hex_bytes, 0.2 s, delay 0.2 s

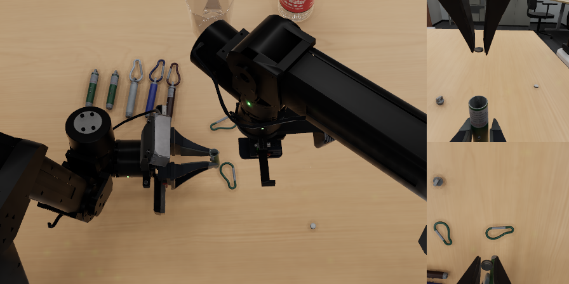R 27 742 272, -1 100 0, 4 0 -100, 8. L -43 790 265, 100 9 2, 2 0 -100, 12. Camera 864, -5 94 35, 100 5 0

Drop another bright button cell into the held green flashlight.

76A8138407F580A807FFF800800800800800800FFF
